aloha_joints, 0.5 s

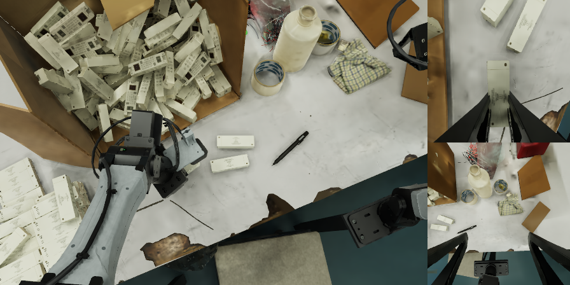R joints -13 76 98 -84 -5 -11, 269 -357 304, 47 -2 -88, -2 -100 1, 98. L joints -26 97 62 -44 15 48, 276 127 48, 4 -30 -95, -97 -25 4, 27. Camera 100 106 754, 29 -12 -95, -37 -93 0
[-0.449, 1.698, 1.075, -0.773, 0.262, 0.835, 0.27, -0.229, 1.330, 1.715, -1.473, -0.088, -0.187, 1.00]

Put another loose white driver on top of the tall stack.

[-0.448, 1.677, 1.101, -0.783, 0.260, 0.836, 0.16, -0.229, 1.330, 1.715, -1.473, -0.088, -0.187, 1.00]
